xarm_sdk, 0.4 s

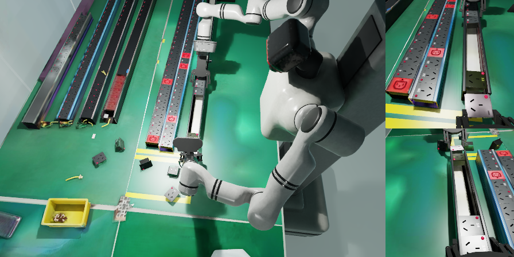R 322 -262 70, 0 57 -82, 100 -1 0, 61. L 321 104 58, 6 -63 -78, -100 -7 -2, 48. Camera 262 546 1014, 6 -51 -86, -99 -11 0
right.set_servo_cartesian([322.0, -262.1, 70.3, -179.8, -35.0, 89.2])
right.set_gripper_position(836)
left.set_servo_cartesian([321.2, 103.6, 58.4, -178.7, -39.1, -86.5])
left.set_gripper_position(663)

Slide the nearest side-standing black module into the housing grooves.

right.set_servo_cartesian([322.0, -262.1, 70.4, -179.8, -35.0, 89.1])
right.set_gripper_position(281)
left.set_servo_cartesian([320.8, 99.0, 56.0, -178.6, -39.0, -86.5])
left.set_gripper_position(64)
